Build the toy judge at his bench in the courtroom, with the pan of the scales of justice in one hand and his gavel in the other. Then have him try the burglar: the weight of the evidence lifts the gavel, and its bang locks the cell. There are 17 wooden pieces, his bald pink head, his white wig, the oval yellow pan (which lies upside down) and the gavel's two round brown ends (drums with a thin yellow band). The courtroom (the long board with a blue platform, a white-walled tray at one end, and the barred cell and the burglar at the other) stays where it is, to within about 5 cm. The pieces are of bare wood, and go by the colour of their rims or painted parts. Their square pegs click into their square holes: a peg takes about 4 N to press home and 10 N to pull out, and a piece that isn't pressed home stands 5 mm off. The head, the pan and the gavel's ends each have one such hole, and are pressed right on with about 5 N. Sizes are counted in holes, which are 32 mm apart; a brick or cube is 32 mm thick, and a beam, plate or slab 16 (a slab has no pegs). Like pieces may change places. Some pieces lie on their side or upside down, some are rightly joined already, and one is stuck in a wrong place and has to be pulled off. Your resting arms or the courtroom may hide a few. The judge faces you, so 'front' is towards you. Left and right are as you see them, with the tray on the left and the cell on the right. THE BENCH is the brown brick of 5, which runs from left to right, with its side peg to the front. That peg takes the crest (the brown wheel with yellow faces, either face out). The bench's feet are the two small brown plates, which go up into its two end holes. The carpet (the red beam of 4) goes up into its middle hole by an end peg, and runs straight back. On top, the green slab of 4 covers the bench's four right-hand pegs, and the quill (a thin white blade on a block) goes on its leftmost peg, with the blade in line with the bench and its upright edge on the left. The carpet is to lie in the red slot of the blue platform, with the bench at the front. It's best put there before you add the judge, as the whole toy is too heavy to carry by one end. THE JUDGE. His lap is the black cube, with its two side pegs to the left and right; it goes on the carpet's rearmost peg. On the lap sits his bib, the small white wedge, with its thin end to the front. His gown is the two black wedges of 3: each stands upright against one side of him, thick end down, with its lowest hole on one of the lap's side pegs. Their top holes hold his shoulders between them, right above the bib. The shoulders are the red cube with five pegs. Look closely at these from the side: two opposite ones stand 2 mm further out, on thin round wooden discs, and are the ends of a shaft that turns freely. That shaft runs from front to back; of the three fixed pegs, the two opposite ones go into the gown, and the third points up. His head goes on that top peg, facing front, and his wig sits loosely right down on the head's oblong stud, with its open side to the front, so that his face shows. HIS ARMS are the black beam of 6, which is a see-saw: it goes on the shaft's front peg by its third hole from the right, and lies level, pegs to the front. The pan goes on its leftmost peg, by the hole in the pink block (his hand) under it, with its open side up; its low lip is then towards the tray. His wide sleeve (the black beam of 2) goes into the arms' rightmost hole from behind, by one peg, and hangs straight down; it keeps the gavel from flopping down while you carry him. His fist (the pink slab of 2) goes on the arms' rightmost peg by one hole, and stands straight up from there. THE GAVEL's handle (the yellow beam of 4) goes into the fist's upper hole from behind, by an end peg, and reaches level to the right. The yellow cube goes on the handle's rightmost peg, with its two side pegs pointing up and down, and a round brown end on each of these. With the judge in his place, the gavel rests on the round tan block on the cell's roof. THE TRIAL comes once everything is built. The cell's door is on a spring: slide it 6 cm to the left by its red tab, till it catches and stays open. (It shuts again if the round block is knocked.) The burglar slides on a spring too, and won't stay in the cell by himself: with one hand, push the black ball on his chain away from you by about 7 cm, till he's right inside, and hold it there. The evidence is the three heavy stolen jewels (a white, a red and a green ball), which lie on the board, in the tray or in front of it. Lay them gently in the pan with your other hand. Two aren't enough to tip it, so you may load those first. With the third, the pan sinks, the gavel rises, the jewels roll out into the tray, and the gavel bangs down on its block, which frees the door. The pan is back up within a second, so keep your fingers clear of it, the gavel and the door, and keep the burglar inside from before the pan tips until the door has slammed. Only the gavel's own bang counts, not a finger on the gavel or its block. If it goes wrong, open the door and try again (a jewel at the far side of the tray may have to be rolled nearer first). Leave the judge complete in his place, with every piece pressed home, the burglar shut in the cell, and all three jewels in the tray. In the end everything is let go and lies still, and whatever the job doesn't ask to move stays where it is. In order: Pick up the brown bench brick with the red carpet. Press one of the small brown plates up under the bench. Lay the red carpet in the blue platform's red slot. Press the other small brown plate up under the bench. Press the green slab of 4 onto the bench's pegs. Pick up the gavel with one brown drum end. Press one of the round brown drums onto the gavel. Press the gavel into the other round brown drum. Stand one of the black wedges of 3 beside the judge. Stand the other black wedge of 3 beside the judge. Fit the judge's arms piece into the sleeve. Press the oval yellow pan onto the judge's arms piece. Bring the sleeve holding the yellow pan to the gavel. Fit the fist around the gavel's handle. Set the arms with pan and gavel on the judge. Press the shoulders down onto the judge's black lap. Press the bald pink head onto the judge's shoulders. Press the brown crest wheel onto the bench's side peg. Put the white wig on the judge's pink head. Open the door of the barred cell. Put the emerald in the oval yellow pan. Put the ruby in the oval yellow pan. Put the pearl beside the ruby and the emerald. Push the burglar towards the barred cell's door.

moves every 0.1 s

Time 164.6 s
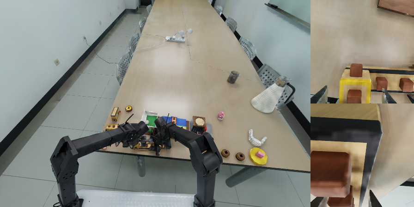C547 R496701346450587498503500400042 L476693346500596527600499503057

L501506499
L501505499
L501505499
L501505499
L501505499
L501505499
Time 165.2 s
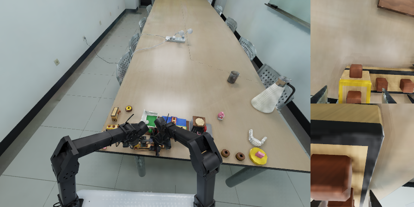C547 R496702346450587499502500400042 L476693347500596527600500503057

L501505499
L500504498
L500502498
hold
hold
hold
